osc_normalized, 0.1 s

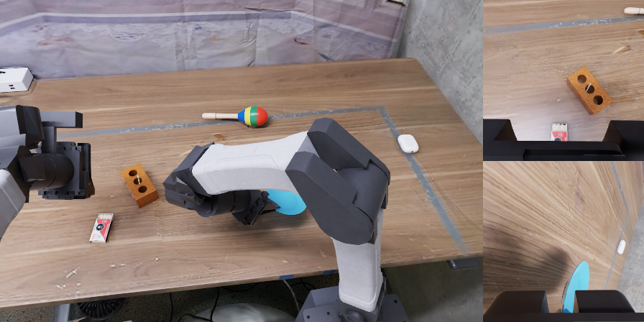R 225 -133 82, 41 -62 -66, 33 -58 75, 3. L 286 250 141, 61 -12 -78, -17 -98 1, 32. Camera -128 2 699, 62 -11 -78, -16 -99 1

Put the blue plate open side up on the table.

[-0.017, -0.003, -0.059, -0.023, -0.005, 0.037, 1.00, 0.000, 0.000, 0.000, 0.000, 0.000, 0.000, 0.14]
